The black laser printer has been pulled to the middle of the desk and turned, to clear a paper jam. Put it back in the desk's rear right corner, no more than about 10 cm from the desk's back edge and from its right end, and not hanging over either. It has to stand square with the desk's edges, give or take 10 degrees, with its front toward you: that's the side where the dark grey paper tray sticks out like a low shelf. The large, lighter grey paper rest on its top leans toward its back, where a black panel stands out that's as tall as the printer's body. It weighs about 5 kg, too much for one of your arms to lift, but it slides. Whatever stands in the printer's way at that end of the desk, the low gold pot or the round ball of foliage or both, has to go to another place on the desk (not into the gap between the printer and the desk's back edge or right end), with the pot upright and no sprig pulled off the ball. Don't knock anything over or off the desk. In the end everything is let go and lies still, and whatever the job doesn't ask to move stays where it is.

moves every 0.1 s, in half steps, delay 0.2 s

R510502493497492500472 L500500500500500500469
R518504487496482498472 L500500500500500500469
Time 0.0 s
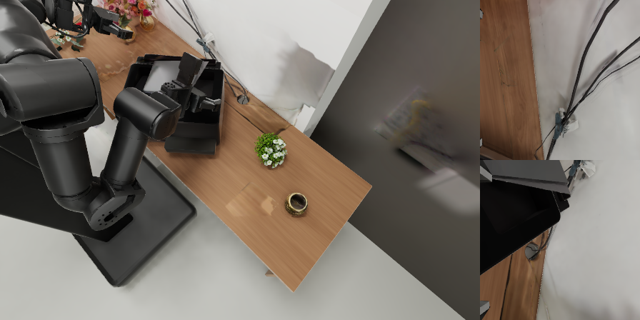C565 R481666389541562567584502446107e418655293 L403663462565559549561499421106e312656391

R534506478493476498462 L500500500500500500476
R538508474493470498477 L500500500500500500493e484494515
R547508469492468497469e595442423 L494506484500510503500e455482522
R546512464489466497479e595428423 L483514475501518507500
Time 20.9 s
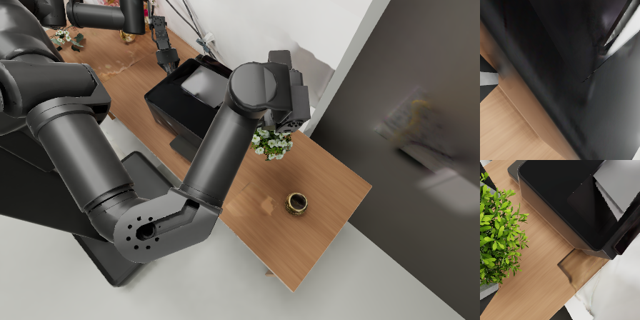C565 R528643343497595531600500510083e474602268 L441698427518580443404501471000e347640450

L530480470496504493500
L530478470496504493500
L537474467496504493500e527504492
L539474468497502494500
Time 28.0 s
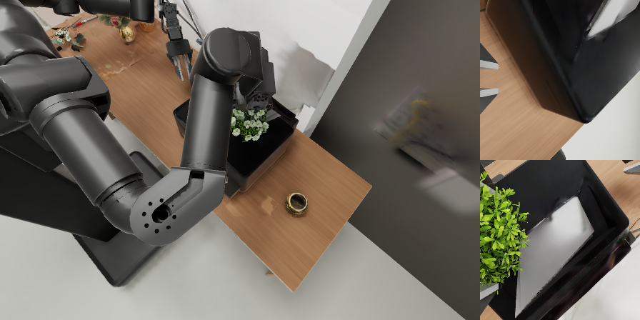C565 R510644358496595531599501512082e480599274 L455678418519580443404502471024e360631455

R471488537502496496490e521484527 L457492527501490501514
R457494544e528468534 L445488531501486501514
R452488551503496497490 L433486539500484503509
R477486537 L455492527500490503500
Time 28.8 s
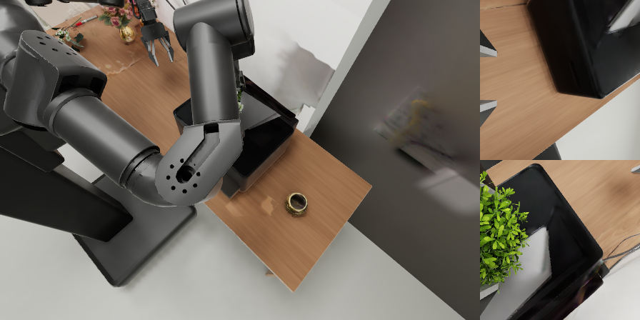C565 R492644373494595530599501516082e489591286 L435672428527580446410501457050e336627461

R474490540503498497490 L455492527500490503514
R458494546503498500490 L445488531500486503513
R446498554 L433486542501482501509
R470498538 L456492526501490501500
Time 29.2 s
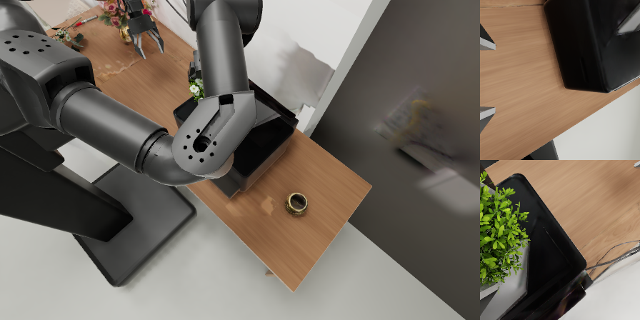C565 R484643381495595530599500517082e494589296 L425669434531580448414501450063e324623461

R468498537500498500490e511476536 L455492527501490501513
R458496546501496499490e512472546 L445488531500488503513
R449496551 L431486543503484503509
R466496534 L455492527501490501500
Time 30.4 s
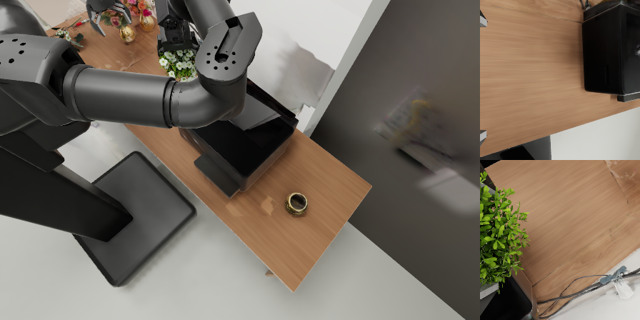C565 R459644406493595530598500522082e498583325 L396660449543579457428501430100e293593455

R481522539500498500490 L456498526501490504500
R480528553500496500490 L456494523500490503500e491434481
R470536559 L447492531501488504500e493428477
R481524539 L462498523501494504500
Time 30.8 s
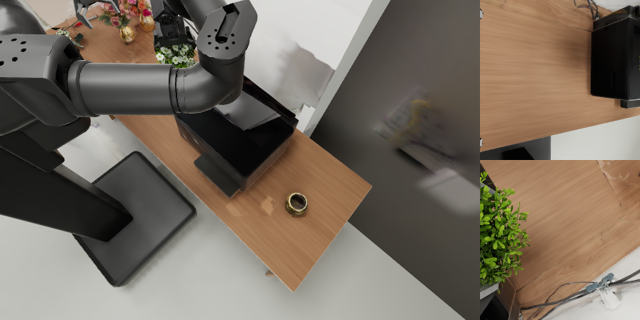C565 R455648416493595531597499524082e497585335 L387657454546580460434501425106e288579451

R481524539499498501490 L474500518501496504500
R479530554500496500490 L478500514500496503500
R471536561 L476498516501494501500
R481524539 L482500513
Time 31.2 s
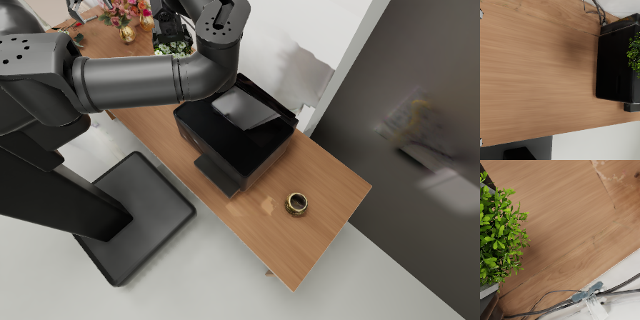C565 R451653425492595530597499526082e494588345 L381656457546580462437500422106e287570448

R481524539499498501490 L490500509
R479532551 L495502507
R471540558500496500490 L495502507
R484526536 L495502507
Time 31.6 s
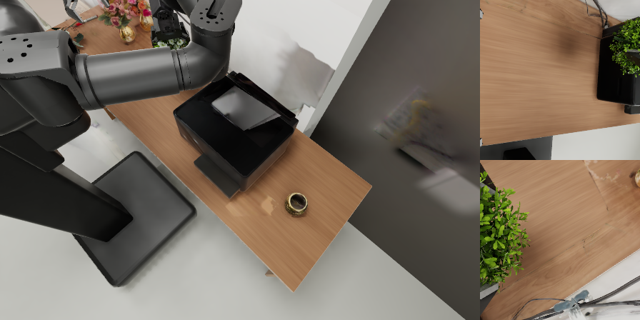C565 R446659435492595530596500528082e490591355 L379655458547580463438500421106e286568447

R485536525 L495502507
R486552529 L496502504
R477560526499498501490 L497502503
R482564516
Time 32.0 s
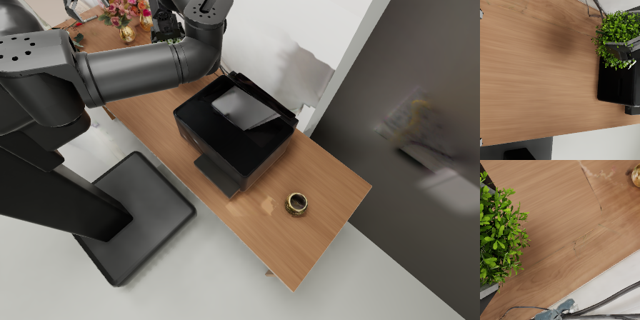C565 R443666442492595530596499529082e485595362 L378655459547580464439500421106e286568447

R488570508
R489576499
R492550500
R490550501
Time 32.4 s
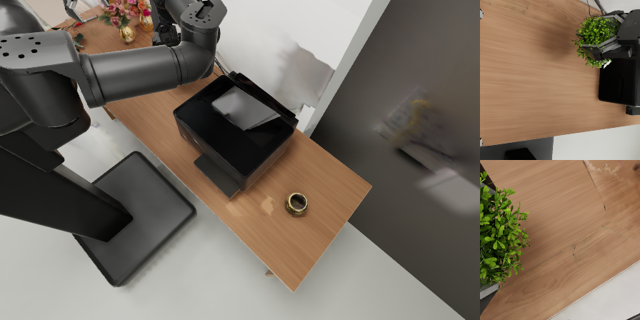C565 R440679446492595530595499530082e482602365 L378656459547581464439500421106e286568447

R491560505
R487576498e479550500
R492550497e486538499
R489548499
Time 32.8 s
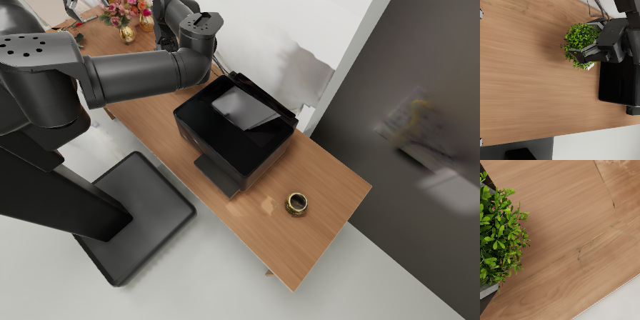C565 R439691446492595530595499530082e479608366 L378656459547581464439500421106e286568447

R494558505
R493552498
R495538497
R497530503
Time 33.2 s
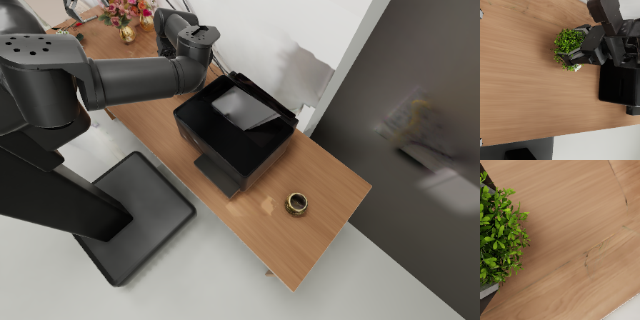C565 R438702446491595530595499530082e476614366 L378656459547581464439500421106e286568447

R499524501
R500514500
R499506501500500500525
R500504500500500500525
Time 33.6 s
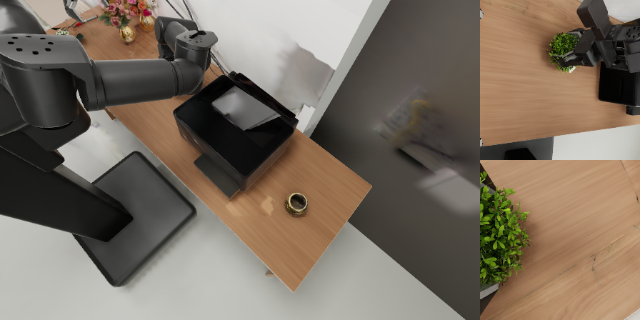C565 R437707446491595530595500530082e474616367 L378656459547581464439500421106e286568447

R499502501500500500519
R500500503500500500506
hold
Re497508497
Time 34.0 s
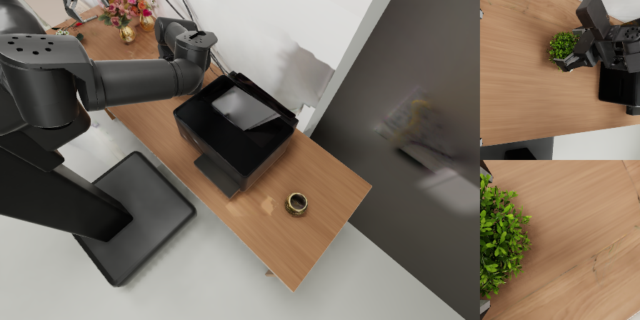C565 R437707446491595530595500530106e474617367 L378656459547581464439500421106e286568447

Re499508496
hold
hold
R500502500
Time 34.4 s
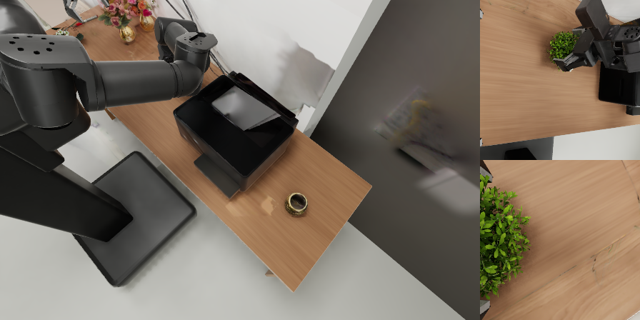C565 R437708446491595530595500530106e474618366 L378656459547581464439500421106e286568447

hold
R502494496
R502484493
R503464489
R506450489
R507460493
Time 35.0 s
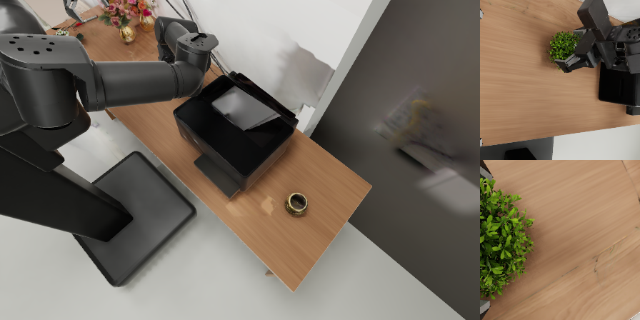C565 R437706444491595529595500530106e475617366 L378656459547581464439500421106e286568447

R506468495
R503470492
R504470496
R504476496
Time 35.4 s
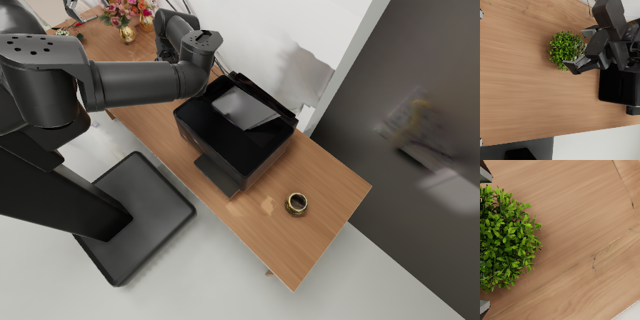C565 R438699442491595529595500530106e478615363 L378656459547581464439500421106e286568447

R504480496
R503484497e503504492
R503486497e502506493
R500488497
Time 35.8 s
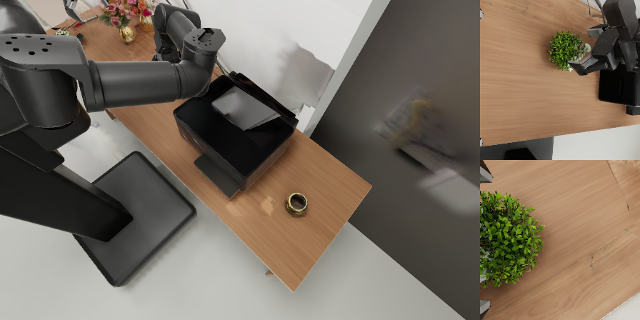C565 R438694441491595529595500530106e480613362 L378656459547581464439500421106e286568447

R502488496
R502486496
R503490497
R503494500
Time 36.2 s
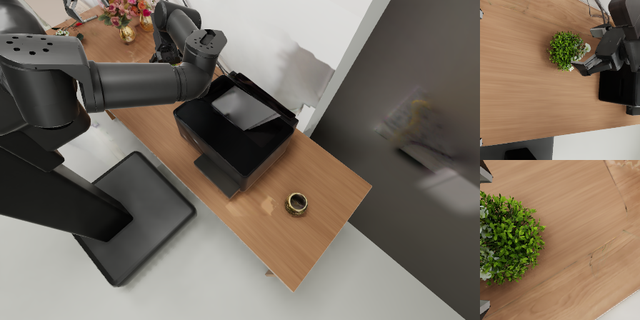C565 R438692441491595529595500530106e480613362 L378656459547581464439500421106e286568447

hold
hold
R503478495
R505456488
R511438474503502500500
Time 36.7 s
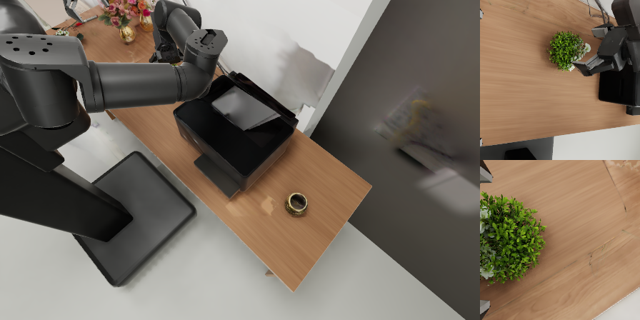C565 R439691440491595529595500530106e481613361 L378656459547581464439500421106e286568447

R516430461503504500500
R524432443503510500500
R526432433504514499500
R528448432504514499500
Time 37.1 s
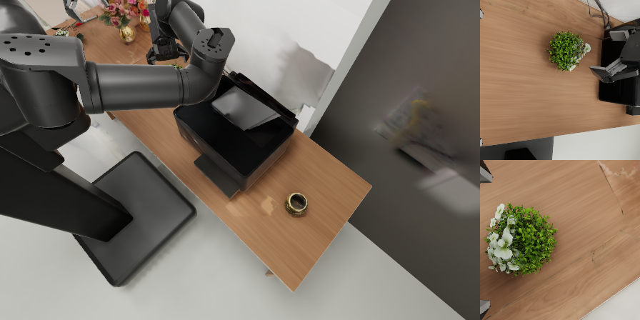C565 R441679433491595530596500527106e486609354 L378656459547581464439500421106e286568447

R523460439504512499500
R522466440504512499500
R512478462501508499500
R516482461501508499500e508502452
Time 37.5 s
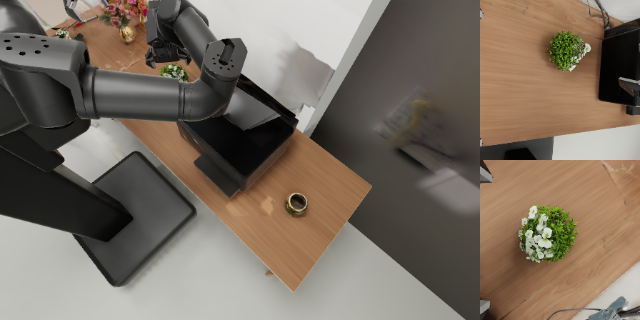C565 R446669420495594533598499517106e493606340 L378656459547581464439500421106e286568447

R524480449503512500500e509502433
R529480436503514500500
R516488461503508500500
R520494463503508500500
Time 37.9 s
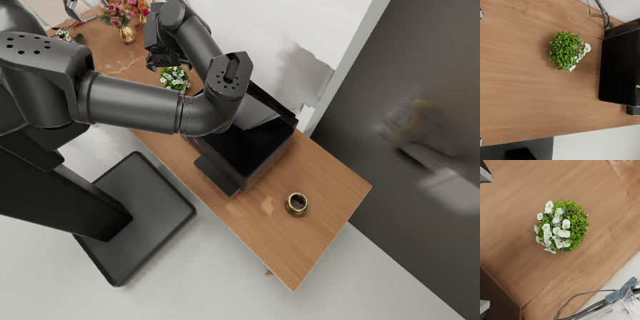C565 R450664410498594535599498510106e495605329 L378656459547581464439500421106e286568447

R530494449503510500500
R540492437503512500500
R522496462500508500500
R525498462501510499500
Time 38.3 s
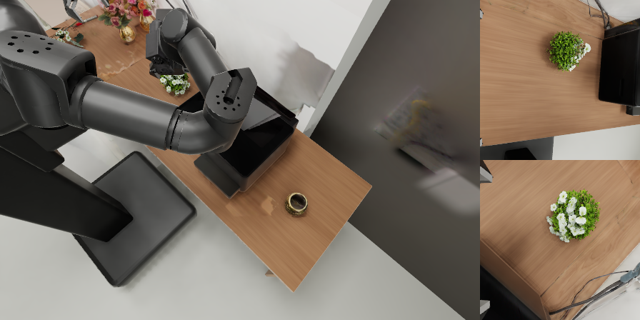C565 R456662401501593536600498503106e496602315 L378656459547581464439500421106e286568447

R531500451503512500500
R544500439503514500500
R526500460500508500500
R528500462501508499500
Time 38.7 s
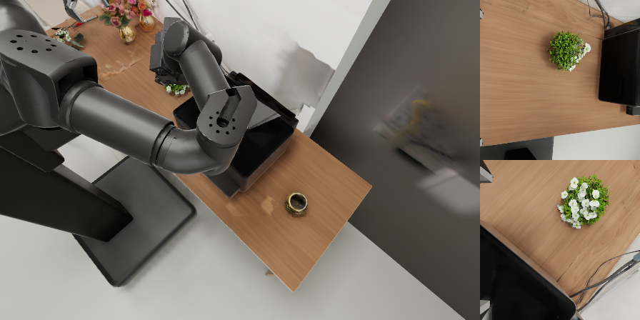C565 R462662391504593538600498496106e494598302 L378656459547581464439500421106e286568447

R538500452503510500500
R550500442501514499500
R529502463501508499500
R530502465501508499500
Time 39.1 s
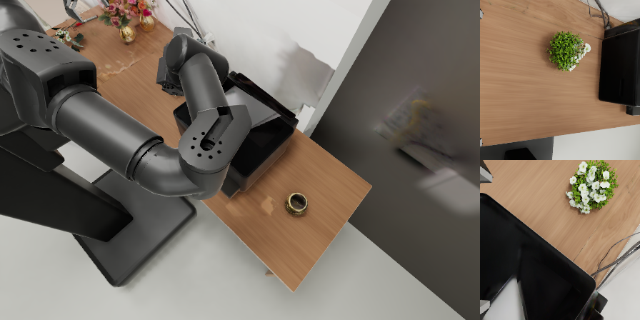C565 R470661382507592538599497489106e490593289 L378656459547581464439500421106e286568447

R541502455501510501500
R554502446501512499500
R533502465501508499500
R530504465500508500500
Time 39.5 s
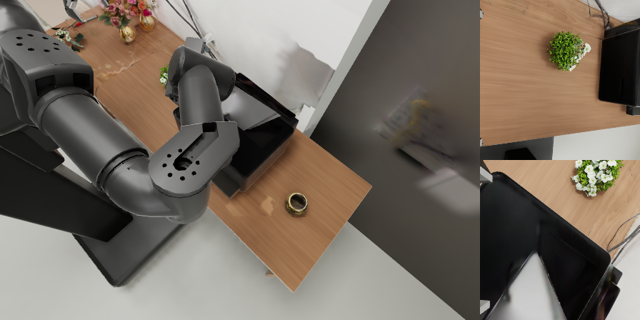C565 R478661374510591539598497482106e484587278 L378656459547581464439500421106e286568447

R541504455501510501500
R554504446501514499500
R537504464500510500500
R535504464500508500500e475466482
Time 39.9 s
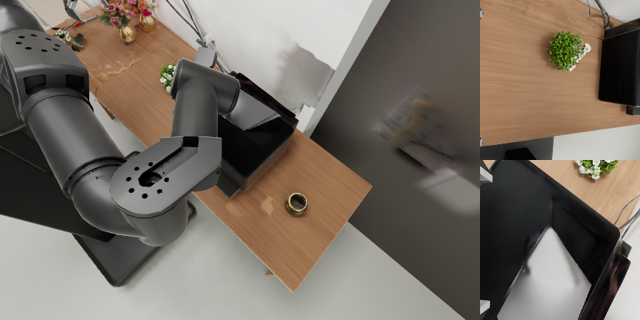C565 R486662366512591540597497476106e478581270 L378656459547581464439500421106e286568447

R546504456501510499500e469460477
R557506444500514500500
R535506464500510500500
R536506462501510499500
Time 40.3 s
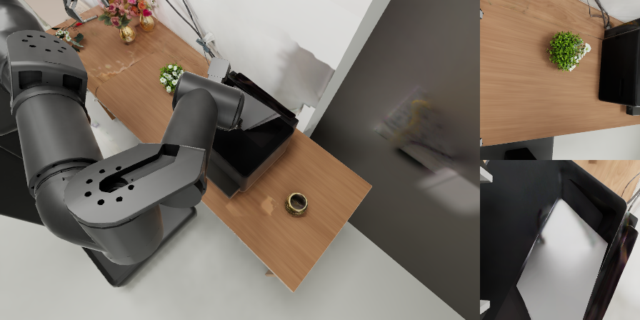C565 R494662358515590540595497470106e472574265 L378656459547581464439500421106e286568447

R543504456503510500500
R557506444500512500500
R537504464500508500500
R536504462500510500500
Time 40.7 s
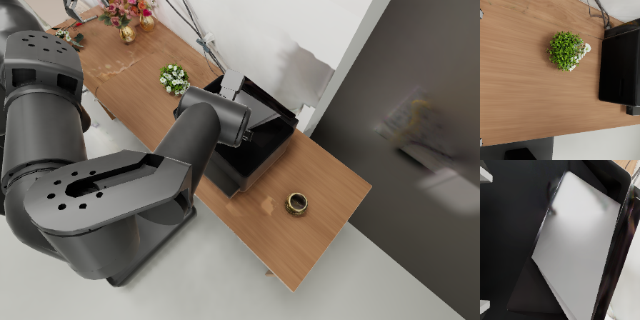C565 R502662350518590541593498463106e466571261 L378656459547581464439500421106e286568447

R545504454501510499500
R557504444501514499500
R535504464500510500500
R536504462500508500500
